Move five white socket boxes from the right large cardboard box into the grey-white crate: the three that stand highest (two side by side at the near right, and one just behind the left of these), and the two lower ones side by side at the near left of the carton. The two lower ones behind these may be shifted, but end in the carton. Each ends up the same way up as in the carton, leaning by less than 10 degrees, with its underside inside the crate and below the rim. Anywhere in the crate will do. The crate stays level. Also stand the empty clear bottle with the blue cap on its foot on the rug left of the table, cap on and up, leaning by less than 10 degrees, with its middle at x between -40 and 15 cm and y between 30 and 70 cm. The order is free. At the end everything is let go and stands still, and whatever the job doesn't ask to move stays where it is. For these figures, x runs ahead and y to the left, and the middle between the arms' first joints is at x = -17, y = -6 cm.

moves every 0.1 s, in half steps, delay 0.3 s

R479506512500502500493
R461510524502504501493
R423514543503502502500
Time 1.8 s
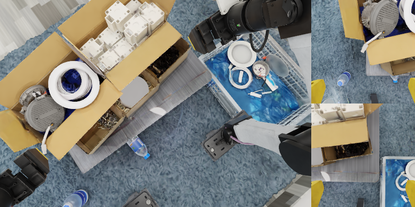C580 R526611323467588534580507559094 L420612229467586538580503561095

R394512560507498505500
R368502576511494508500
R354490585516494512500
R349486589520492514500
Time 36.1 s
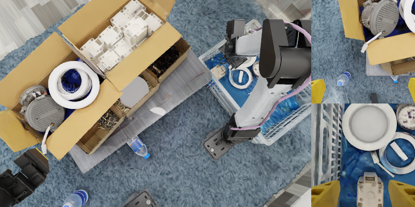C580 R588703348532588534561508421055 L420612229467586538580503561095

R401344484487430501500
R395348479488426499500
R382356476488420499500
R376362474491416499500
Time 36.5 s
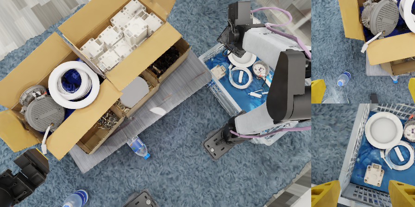C580 R575678350523588541580507440055 L420612229467586538580503561095

R370368472491414499500
R366372471493412500500
R357380470496412499500
R353390469496410499500
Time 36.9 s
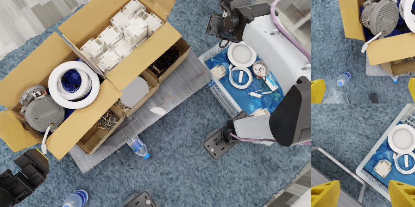C580 R553656351506589545597505477055 L420612229467586538580503561095

R348414469494414498500
R345428469491418499500
R347442468491426499500
R345450466493432500500
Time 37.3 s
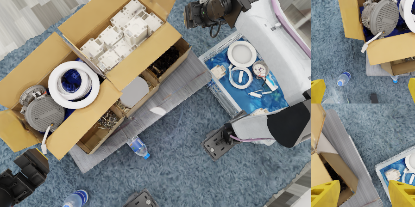C580 R526637350486589544598504522055 L420612229467586538580503561095

R362472464494444498500
R374490463494454498500
R404512469494468501500
R424522476496478502500
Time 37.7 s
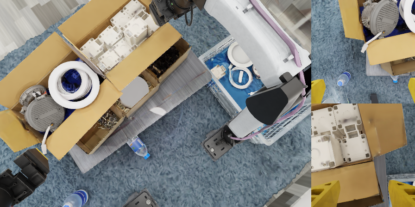C580 R501630347474590536585503553055 L420612229467586538580503561095

R453522484498488503500
R466516493501494506500
R478506497503496507500
R484498498503498507500
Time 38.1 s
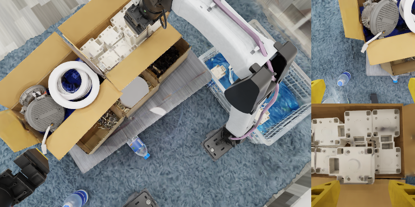C580 R481634342470592526572503570055 L420612229467586538580503561095

R487490498501498508500
R488486499501498508500
R490488497503498507500
R491488496503498507500
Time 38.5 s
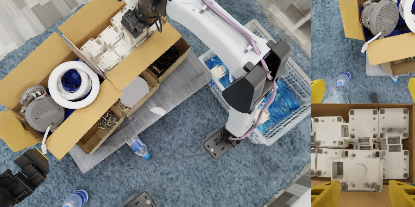C580 R479637341470592526571503571055 L420612229467586538580503561095

R491488496501498506500
R493486495
R495486497
R498486499
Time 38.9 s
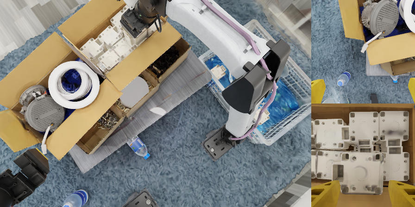C580 R478637341469591526570503571055 L420612229467586538580503561095

R498486499
R500486500
R500486500
R500486500
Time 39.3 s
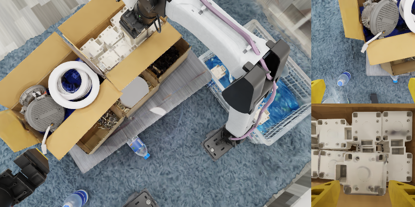C580 R477637341468591525570505572055 L420612229467586538580503561095

R500486500
R502490501
R503494500
hold
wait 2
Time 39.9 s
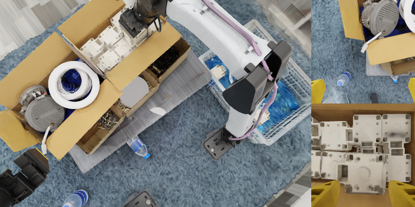C580 R477636341467591526570505572055 L420612229467586538580503561095

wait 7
R500504500500500500532
R500504500500500500532
R500504500500500500518
hold
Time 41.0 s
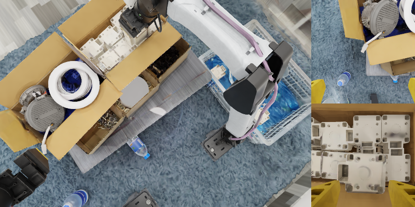C580 R477635341467590526570505572062 L420612229467586538580503561095

hold
hold
R495516504495504497500
R488534506493508493500
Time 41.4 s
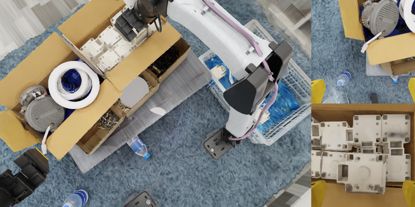C580 R477636341467591526570505572087 L420612229467586538580503561095

R483548507488508489500
R477564508484506484500
R481568509484504484500
R491564506488504486500
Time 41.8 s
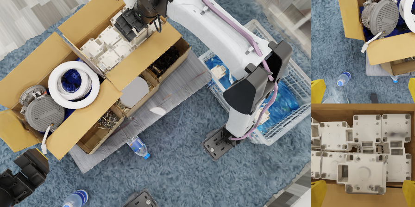C580 R477636341467591526570505571087 L420612229467586538580503561095

R499550502491502489500
R500538503494502491500
R500536500496502492500
R502536501496502492500
